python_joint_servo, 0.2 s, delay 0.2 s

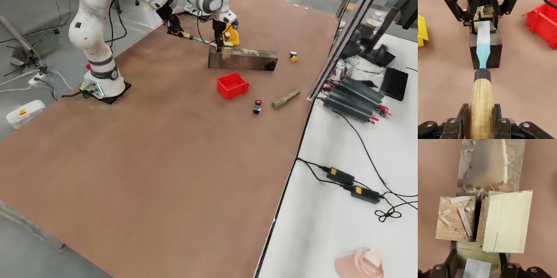R joints 29 27 25 -110 -16 136 28, 377 -15 120, 3 3 -100, 60 -80 -1, 49. L joints -74 36 -17 -89 45 101 -129, 182 -101 186, 56 23 -79, 39 -92 1, 32. Camera 848 -1162 870, -23 56 -80, 89 45 6
right.servo_j([0.512, 0.475, 0.444, -1.924, -0.288, 2.378, 0.488])
right.gripper.move(0.049)
left.servo_j([-1.292, 0.629, -0.294, -1.546, 0.787, 1.770, -2.260])
left.gripper.move(0.032)

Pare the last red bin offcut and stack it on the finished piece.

right.servo_j([0.494, 0.424, 0.462, -1.959, -0.265, 2.371, 0.449])
right.gripper.move(0.010)
left.servo_j([-1.363, 0.644, -0.322, -1.521, 0.788, 1.738, -2.274])
left.gripper.move(0.000)
